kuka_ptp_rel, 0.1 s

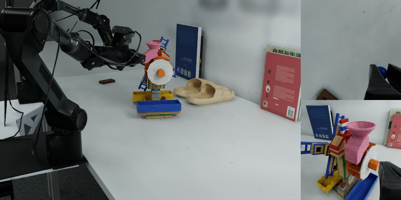R joints 37 58 -22 41 -29 -34, 293 -163 239, 94 29 -17, 30 -95 0, 0. L joints 6 99 -72 -18 48 56, 404 286 112, 35 -19 -92, -65 -75 -10, 19. Camera -200 -1169 451, 44 84 -30, 89 -46 1

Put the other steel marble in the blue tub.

L: PTP_REL {A1 -1.72, A2 -0.76, A3 0.01, A4 -0.71, A5 -0.69, A6 -0.46}
L: GRIP(0.0)
